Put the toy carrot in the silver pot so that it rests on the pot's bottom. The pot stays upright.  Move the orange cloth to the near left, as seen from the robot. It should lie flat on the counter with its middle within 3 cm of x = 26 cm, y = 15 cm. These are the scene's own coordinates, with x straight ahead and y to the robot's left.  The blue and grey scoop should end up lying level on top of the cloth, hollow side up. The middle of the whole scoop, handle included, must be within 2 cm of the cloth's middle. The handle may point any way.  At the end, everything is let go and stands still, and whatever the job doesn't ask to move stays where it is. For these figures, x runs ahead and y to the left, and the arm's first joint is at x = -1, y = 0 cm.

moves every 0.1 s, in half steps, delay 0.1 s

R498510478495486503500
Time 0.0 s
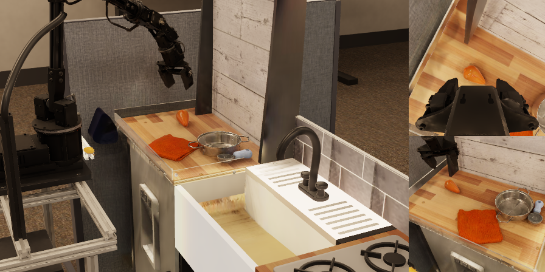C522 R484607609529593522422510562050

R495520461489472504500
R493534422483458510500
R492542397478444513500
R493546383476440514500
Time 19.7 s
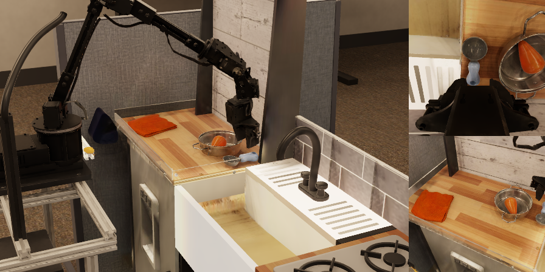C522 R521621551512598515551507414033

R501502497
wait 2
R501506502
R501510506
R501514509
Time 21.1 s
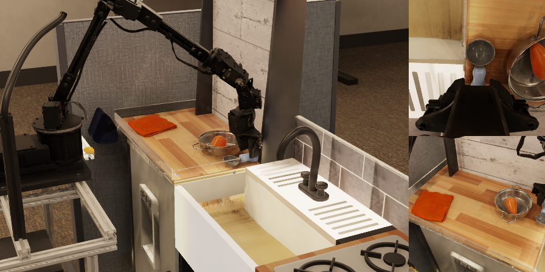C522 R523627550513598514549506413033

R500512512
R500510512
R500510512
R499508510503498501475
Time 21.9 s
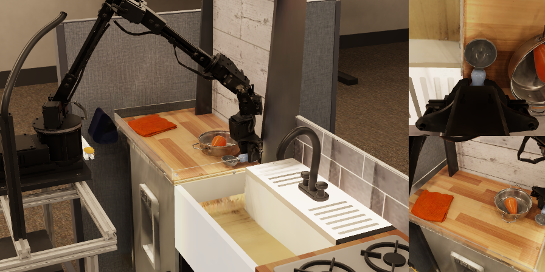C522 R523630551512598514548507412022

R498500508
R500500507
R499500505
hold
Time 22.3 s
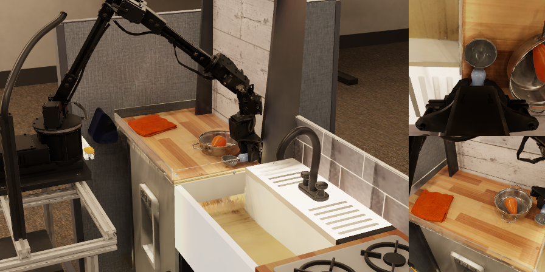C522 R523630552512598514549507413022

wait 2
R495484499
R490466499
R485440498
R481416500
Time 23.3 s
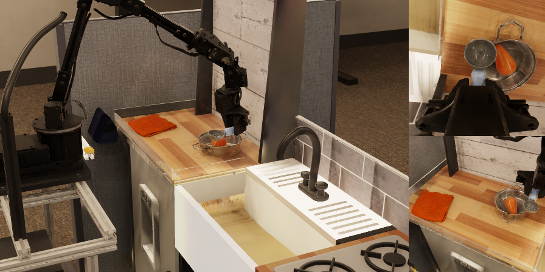C522 R513617560510598517564507424022

R404496597500440500490
R407496598500442500490
R405496599502442499490
R405496599502442499490
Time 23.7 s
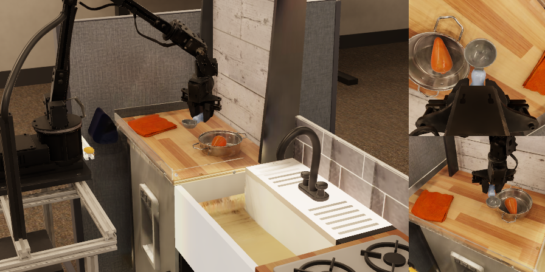C522 R497617576502598518587507451022

R404500597500442500490
R406504596500440500490
R415518584500460500490
R425530573500480500490
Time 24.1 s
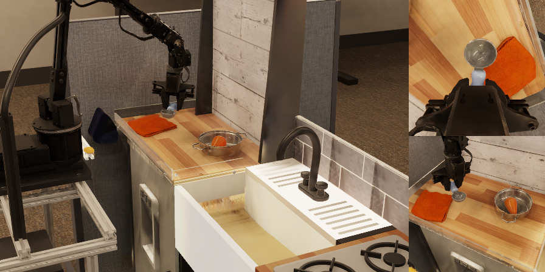C522 R478618598495598519600506493022

R445534552500492500490
R455536534
R473524514
R489510502
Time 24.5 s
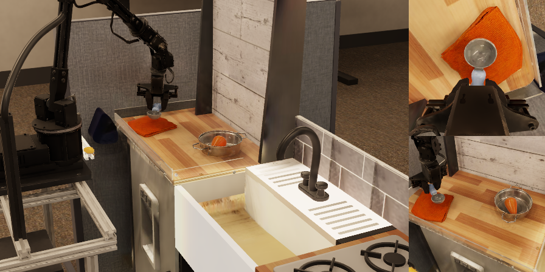C522 R469623608495598520600505500022

R496504498
R497504495
R498502497
R500502496
hold
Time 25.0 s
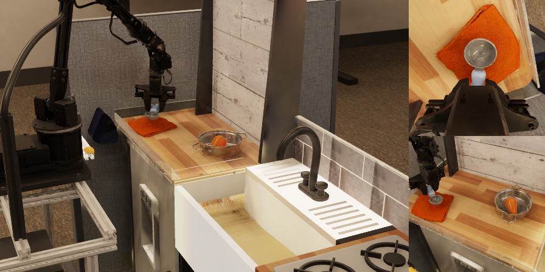C522 R468623608495598519600505501022

hold
hold
hold
R499516503
R498530504
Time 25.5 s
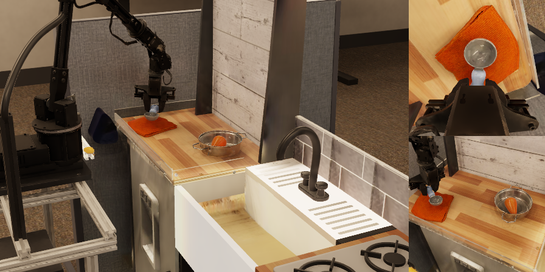C522 R468624608495598519600506500022

R497532502
R494524501
R497512502498498501514
R497504502500496500514
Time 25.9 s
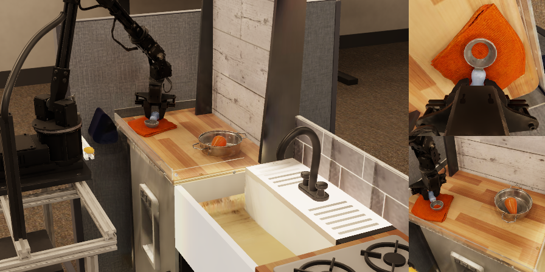C522 R468628609495598519600506497022

R498504501500496500511
hold
hold
hold
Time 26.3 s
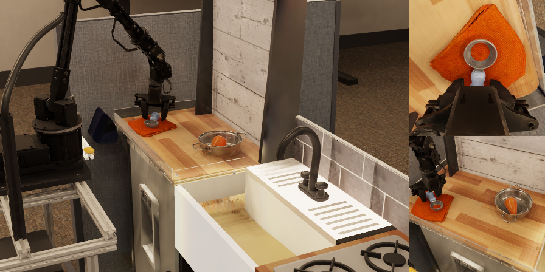C522 R468629609494598519600506498034

hold
hold
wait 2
R501476497
R502452492
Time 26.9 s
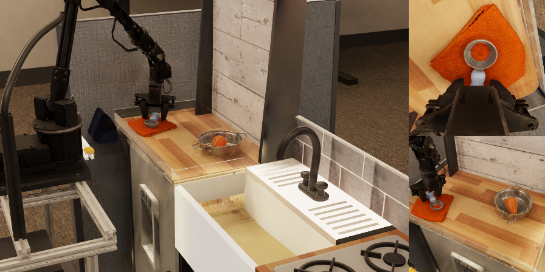C522 R468629609494598519600507499034

R502418487500502500509
R504386488502502496509
R503400493504500495512
R502422499504502495507
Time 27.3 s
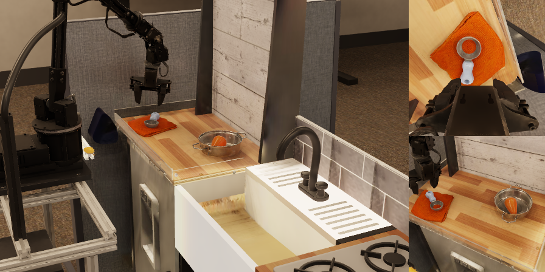C522 R465616606491598517600509500044

R503460498
R506478499
R506490499
R506492499
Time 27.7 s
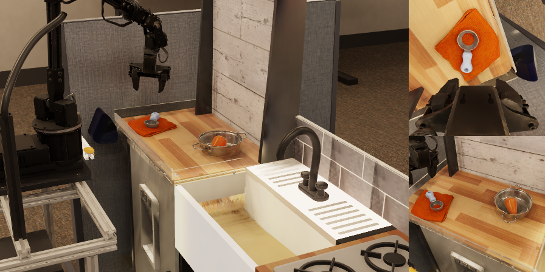C522 R465609606491598518600509500049

R506490499
R506490499
R504492500
R503496501
hold
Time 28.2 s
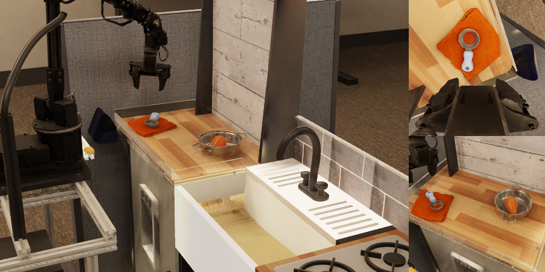C522 R465608606492598518600508500049

hold
hold
hold
hold
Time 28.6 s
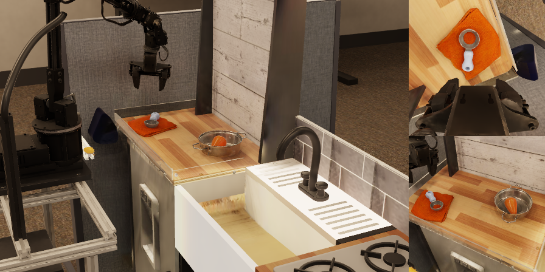C522 R465608606492598518600508500049

hold
hold
hold
hold
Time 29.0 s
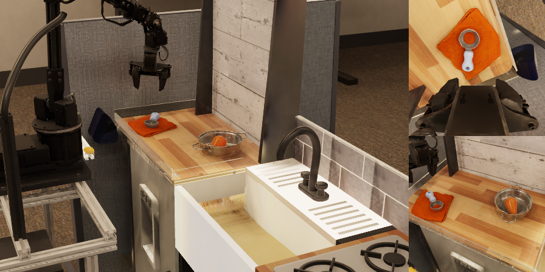C522 R465608606492598518600508499049

hold
hold
hold
hold
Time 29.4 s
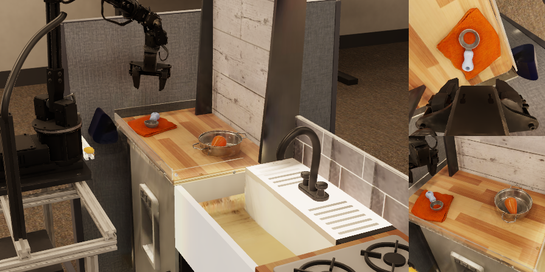C522 R465608606492598518600508499049

done
